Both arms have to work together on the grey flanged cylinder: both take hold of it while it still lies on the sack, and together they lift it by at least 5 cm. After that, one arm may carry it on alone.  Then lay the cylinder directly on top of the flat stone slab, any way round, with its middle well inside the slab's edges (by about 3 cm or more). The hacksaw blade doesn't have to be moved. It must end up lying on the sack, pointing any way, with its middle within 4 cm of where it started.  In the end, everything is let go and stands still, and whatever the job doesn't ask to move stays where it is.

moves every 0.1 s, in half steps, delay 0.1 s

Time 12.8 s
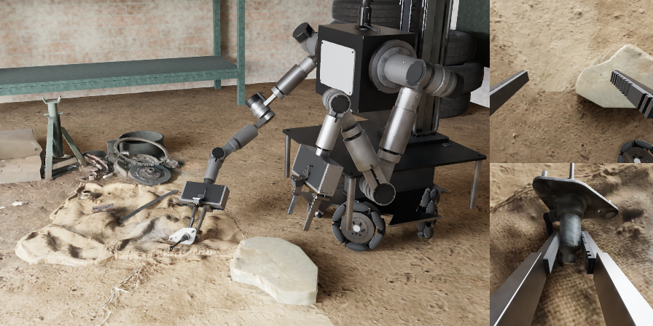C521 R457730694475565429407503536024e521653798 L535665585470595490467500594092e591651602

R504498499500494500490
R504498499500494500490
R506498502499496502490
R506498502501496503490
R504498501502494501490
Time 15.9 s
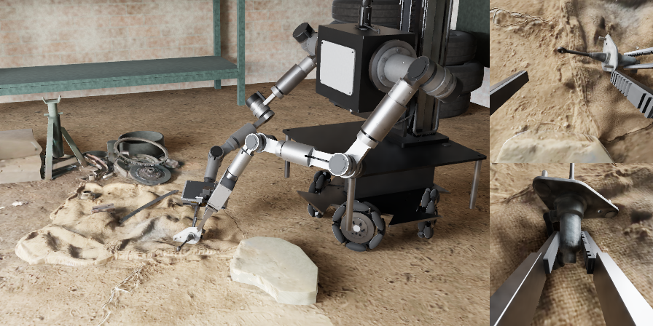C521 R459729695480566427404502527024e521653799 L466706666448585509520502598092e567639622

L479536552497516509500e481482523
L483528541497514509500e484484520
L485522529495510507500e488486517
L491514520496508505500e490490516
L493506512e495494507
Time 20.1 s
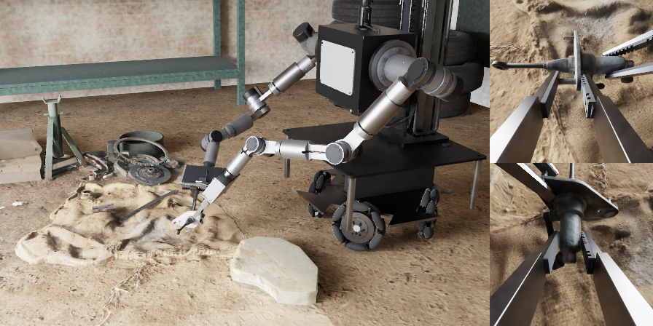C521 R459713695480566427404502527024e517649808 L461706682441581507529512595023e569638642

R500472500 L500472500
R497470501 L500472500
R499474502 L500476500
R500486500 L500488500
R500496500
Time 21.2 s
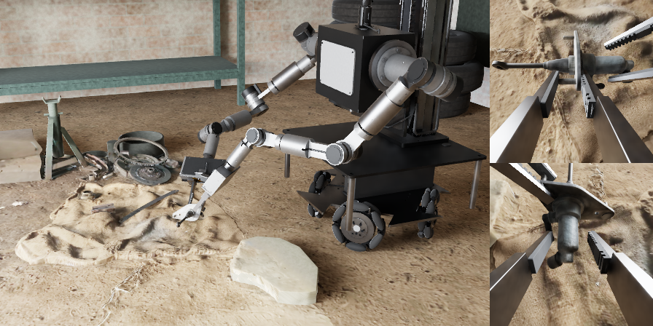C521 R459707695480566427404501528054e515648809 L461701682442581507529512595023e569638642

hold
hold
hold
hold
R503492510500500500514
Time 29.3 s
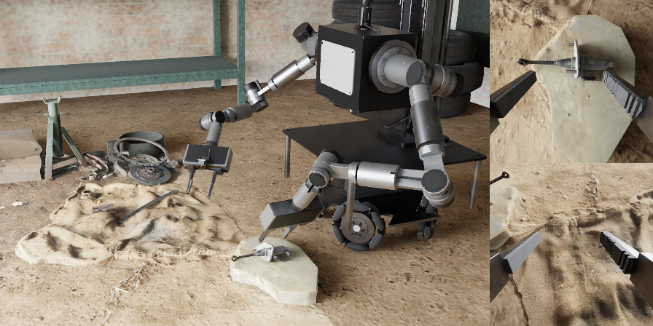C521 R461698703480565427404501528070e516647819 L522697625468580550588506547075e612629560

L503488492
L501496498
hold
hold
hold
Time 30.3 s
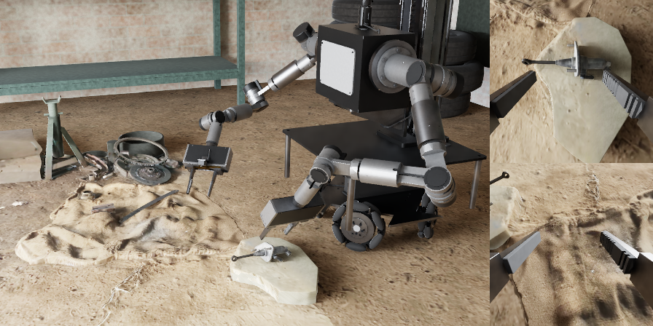C521 R461698703480565427404501528070e516647819 L522696624468580550588506547075e613627559

hold
hold
hold
hold
hold
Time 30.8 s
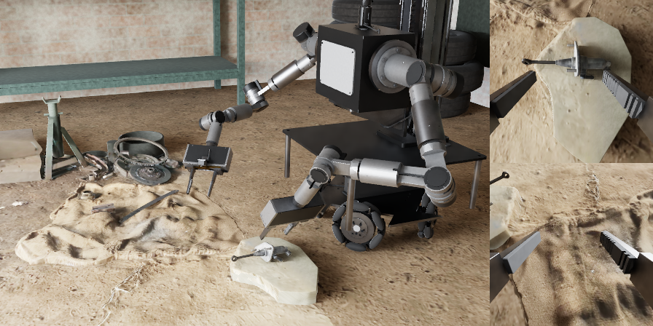C521 R461698703480565427404501528070e516647819 L522696624468580550588506547075e613627559

done
